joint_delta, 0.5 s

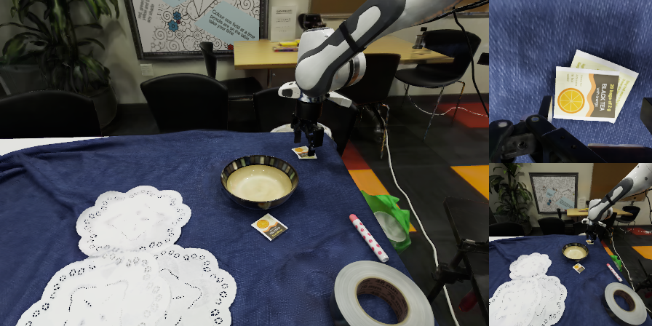R joints -35 50 -1 -89 1 138 -76, 564 -407 27, 0 0 -100, -63 78 0, 82. Camera 502 354 479, 27 -78 -56, -95 -32 -2

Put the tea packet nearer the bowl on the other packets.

R517391514423485469491500
